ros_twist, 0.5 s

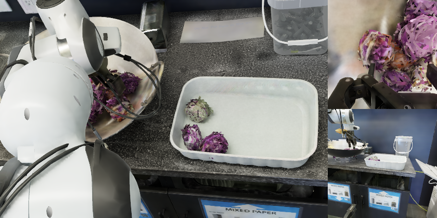R 754 244 132, 14 5 -99, 46 88 11, 78. Camera 158 -196 873, 56 29 -78, 20 -96 -21

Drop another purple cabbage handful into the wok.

twist: {linear: {x: 0.003, y: -0.001, z: -0.001}, angular: {x: -0.01, y: 0.00, z: 0.00}}
gripper: {position: 0.078}
